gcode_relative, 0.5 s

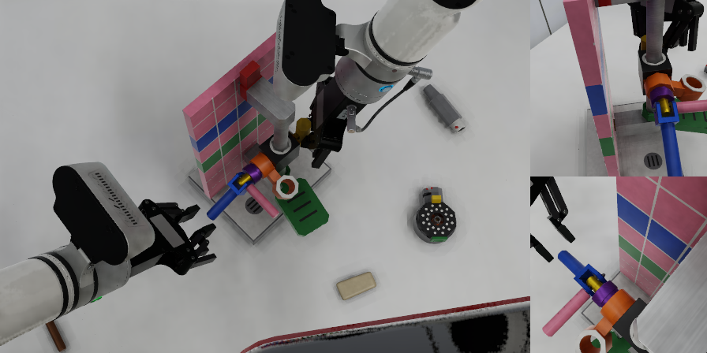R 404 -49 146, 5 29 -96, 98 -21 -1, 17. L 320 100 129, 40 -59 -70, -85 -52 -4, 22. Camera 100 55 831, 35 -6 -93, -16 -99 0

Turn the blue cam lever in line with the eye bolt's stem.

T1 G91 G1 X-0.2 Y0.1 Z5.1 A0.1 B-0.3 C0.5 S0.0
T2 G91 G1 X0.0 Y0.0 Z0.0 A0.0 B0.0 C0.0 S22.8
